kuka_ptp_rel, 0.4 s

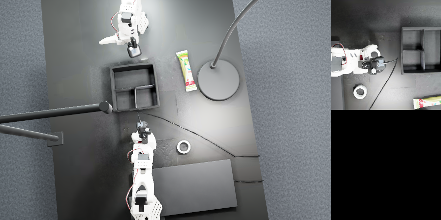R joints 11 -80 78 74 -70, 30 -222 60, 7 41 -91, -99 -6 -10, 111. L joints 7 -5 42 20 103, -8 86 59, -4 -57 -82, -99 -6 9, 39. Camera -82 179 1241, -1 -14 -99, -100 8 0

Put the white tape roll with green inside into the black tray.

L: PTP_REL {A1 0.23, A2 2.96, A3 -6.51, A4 2.22, A5 0.17}
L: GRIP(0.0)
